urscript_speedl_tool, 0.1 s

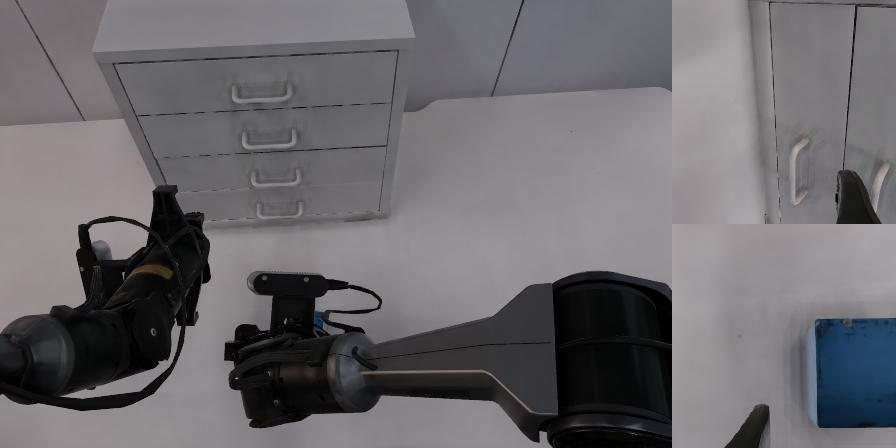R -40 614 239, 5 88 48, 100 -3 -5, 99. L -175 514 342, 2 54 84, -3 -84 54, 29. Camera 678, 0 82 57, 100 0 0

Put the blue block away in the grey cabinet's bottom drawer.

speedl(in_tool([0.003, -0.002, 0.082, 0.03, 0.01, -0.04]), a=5) # right
rq_move(40) # right
speedl(in_tool([0.000, 0.000, 0.000, 0.00, 0.00, 0.00]), a=5) # left
rq_move(182) # left
